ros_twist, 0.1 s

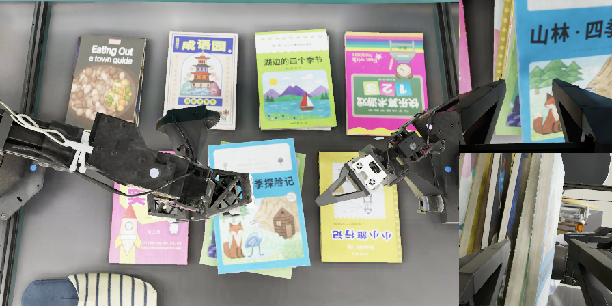R -66 -150 105, -57 79 -24, -14 19 97, 47. L -80 38 133, 0 -18 -98, 12 -98 18, 37. Camera -169 0 809, 25 2 -97, 2 -100 -2

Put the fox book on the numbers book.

right_twist: {linear: {x: 0.000, y: 0.000, z: 0.000}, angular: {x: 0.00, y: 0.00, z: 0.00}}
right_gripper: {position: 0.048}
left_twist: {linear: {x: 0.000, y: 0.000, z: 0.000}, angular: {x: 0.06, y: -0.02, z: -0.02}}
left_gripper: {position: 0.036}
